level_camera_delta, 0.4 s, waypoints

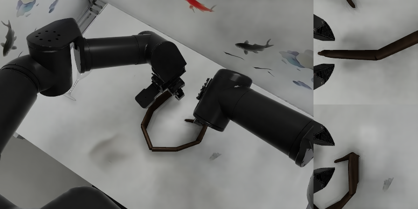R 156 832 200, -3 100 2, -49 0 -87, 42. L 64 893 309, 13 99 11, -66 0 75, 45. Camera 963, 0 96 27, 100 0 0

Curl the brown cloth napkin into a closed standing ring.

R501579497505497507499 L500500500500500500501
